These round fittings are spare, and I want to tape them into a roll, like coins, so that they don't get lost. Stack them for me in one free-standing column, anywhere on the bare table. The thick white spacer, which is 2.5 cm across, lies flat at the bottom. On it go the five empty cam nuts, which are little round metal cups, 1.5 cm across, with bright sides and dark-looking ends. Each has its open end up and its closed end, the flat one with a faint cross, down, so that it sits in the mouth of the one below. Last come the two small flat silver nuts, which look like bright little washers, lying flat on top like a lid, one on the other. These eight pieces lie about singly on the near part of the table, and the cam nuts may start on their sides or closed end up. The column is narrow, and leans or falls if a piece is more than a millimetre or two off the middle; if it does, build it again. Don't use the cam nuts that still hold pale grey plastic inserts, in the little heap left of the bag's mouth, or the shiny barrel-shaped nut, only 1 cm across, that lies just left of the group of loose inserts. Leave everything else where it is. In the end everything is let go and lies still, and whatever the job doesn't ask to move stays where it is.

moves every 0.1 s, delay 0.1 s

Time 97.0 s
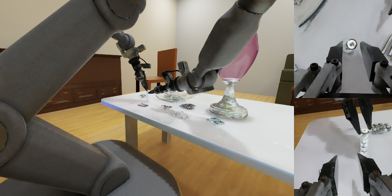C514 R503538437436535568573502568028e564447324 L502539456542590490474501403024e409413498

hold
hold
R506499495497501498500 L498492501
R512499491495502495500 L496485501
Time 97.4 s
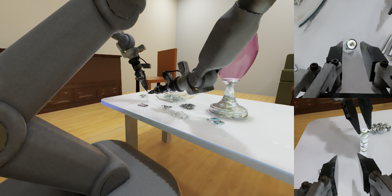C514 R504538437436536568574503568028e565445323 L501538456542590490474501403024e408412498

R520496484492503492500 L495484507499503495500
R524494479489504490500 L494487511497506490500
R517492485493503493500 L490495513498504494500
R516493485493503494500 L490499515498504493500
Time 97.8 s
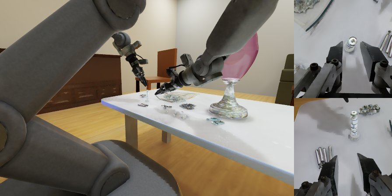C514 R513538430445551566578503563028e569438316 L499533458549586485469501405024e402406498

R522497481489504492500 L494497515496507489500
R519496485492503493500 L489503517498504494500
R518498486493503493500 L491504517498504493500
R523503481489504492500 L492501515495506489500
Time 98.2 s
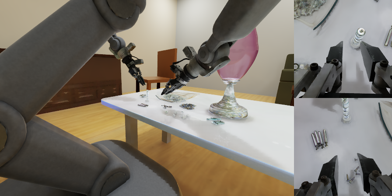C514 R521538424454565561581503559028e573430310 L497531463559578476462501408024e397403497

R519502485491503494500 L487506518497504494500
R518504487492503494500 L488507517498504495505
R522509483490505492500 L493503514496506491505
R520508485491504493500 L491506515497504493500
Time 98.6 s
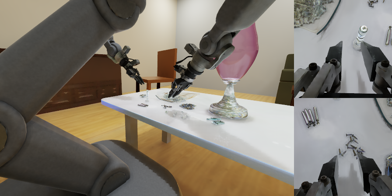C514 R529541416465578552584502554028e574426307 L495531467566567466454500411027e396403496

R515507488493503495496 L493506513498502497500
R514508489493503496500 L496503507498501498500
R513508489493502496500 L498502506499501498500
R511506492495502497500 L498502504
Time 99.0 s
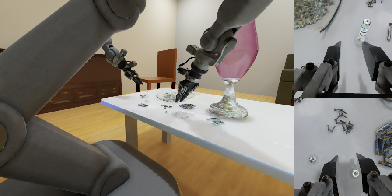C514 R537545410473586544587502549026e575424306 L492532471569562461451500413029e397405496

R508504494496501498500 L500502504500501499500
R505503496497501498500 L501501502
R504502497 L500501502e497504497
R503503496498501499500 Le496504496
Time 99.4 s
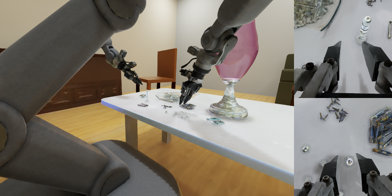C514 R540546408477589540588501547026e575424307 L492532471569561460450500414029e398406496

R504504495497501499500
R504503496497501498500
R505503496497501498500
R502502498
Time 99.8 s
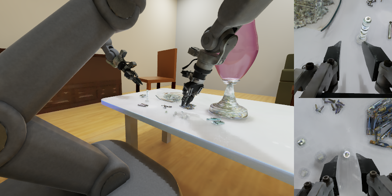C514 R542548406480591537589501546026e575424307 L492532472569561461450500413029e397406495

hold
hold
R498500501
R498500501
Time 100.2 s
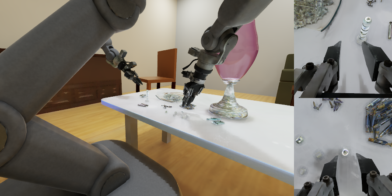C514 R543548406480591537589501546026e575424307 L492532472569561460450500413029e397407495

hold
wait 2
R499505501
R498510501
R498508501
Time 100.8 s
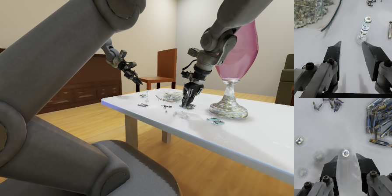C514 R542549406480591536589501546026e575425307 L492532472569561460450500413029e397407495

R498508501
R499508502
R498508501
R498507501
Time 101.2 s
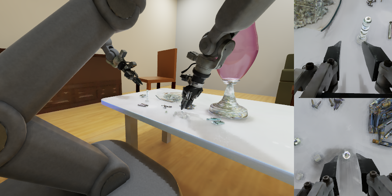C514 R542552407480591536589501546026e575427309 L492532472569561460450500413029e397407495

R498507502
R499507502
R499506501e502501506
R499503500500500500495e503499505
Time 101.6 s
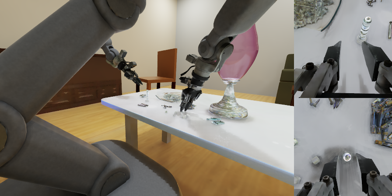C514 R541555407480591536589501545026e574429310 L492532472569561460450500413029e397407495

R500502499499500500495
R500500500500500500500
R500500500
hold
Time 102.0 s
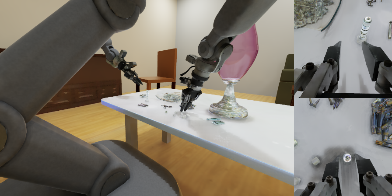C514 R541555408480591536589502545021e574429311 L492532472569561460450500413029e397407495

hold
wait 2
R502500499
R503500500
R502500500
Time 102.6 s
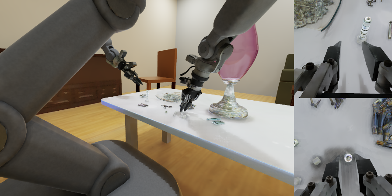C514 R541555407480591536589502546021e574429311 L492532472569561460450500413029e397407495

R501500500
R500501501
hold
R500500500
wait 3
R500500500500500500495
R500500500500500500495
R500500500500500500494
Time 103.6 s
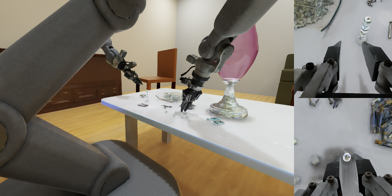C514 R541555407480591537589501545019e574429310 L492532472569561460450500413029e397407495

R500500500500500500494
R500500500500500500494
R500500500500500500495
R500500500500500500495
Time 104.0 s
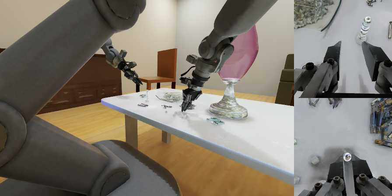C514 R541555407480591537589501545012e574429310 L492532472569561460450500413029e397407495

R500500500500500500495
R500500500500500500495
R500500500500500500495
R500500500500500500507
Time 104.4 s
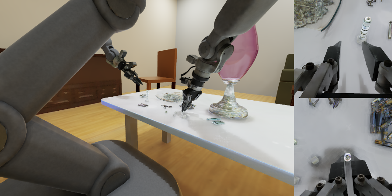C514 R541555407480591537589501545011e574429310 L492532472569561460450500413029e397407495

hold
hold
hold
R499492501
R498483502
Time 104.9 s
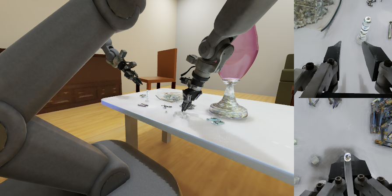C514 R541555407480591536589501545011e574428310 L492532472569561460450500413029e397407495

R488475514500502500500
R479471524501504500500
R469469533502504501500
R466470533501504501500
